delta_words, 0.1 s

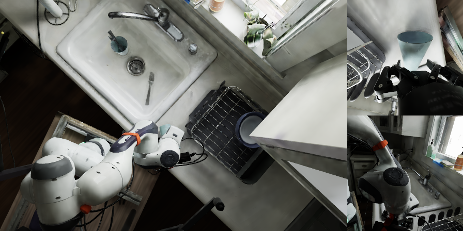R -34 1389 -42, -5 97 22, -96 1 -29, 88. Camera 1629, 0 100 4, 100 0 0

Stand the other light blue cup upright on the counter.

R right 4 down 20 near 1 tipnear 3 ccw 1
